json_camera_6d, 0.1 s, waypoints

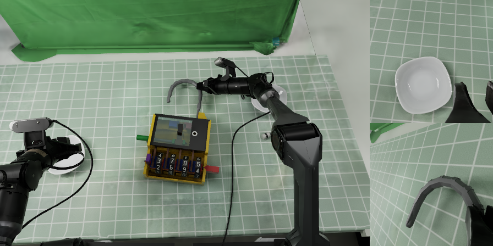R 60 -134 979, -76 -8 65, 65 3 76, 13. L -329 50 712, -8 -24 97, 99 -11 5, 26. Camera 860, 0 -44 -90
{"right": {"position": [0.060, -0.134, 0.979], "rotation": [0.082, -0.996, -0.027, 0.646, 0.032, 0.763], "gripper": 0.013}, "left": {"position": [-0.329, 0.050, 0.712], "rotation": [-0.095, -0.965, -0.245, 0.992, -0.111, 0.052], "gripper": 0.026}}

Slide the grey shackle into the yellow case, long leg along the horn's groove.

{"right": {"position": [0.065, -0.132, 0.976], "rotation": [0.066, -0.997, -0.036, 0.639, 0.015, 0.769], "gripper": 0.000}, "left": {"position": [-0.328, 0.050, 0.712], "rotation": [-0.102, -0.963, -0.249, 0.992, -0.118, 0.050], "gripper": 0.027}}
